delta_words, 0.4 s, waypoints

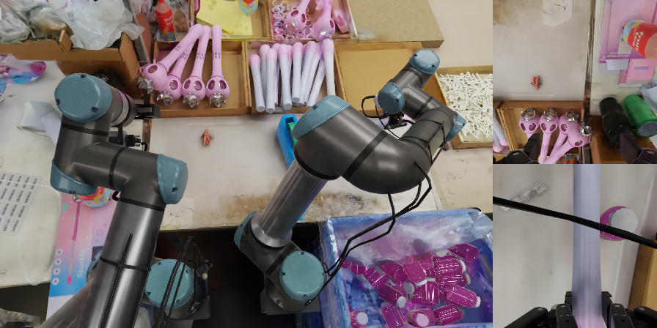R 524 1020 665, 5 100 0, -22 1 98, 35. L -256 717 476, -5 88 48, -100 -2 -7, 88. Camera 1146, 3 90 44, 100 -3 0

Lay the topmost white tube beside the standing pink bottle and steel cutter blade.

R right 8 down 36 near 58 cw 10 tipleft 1 close 35
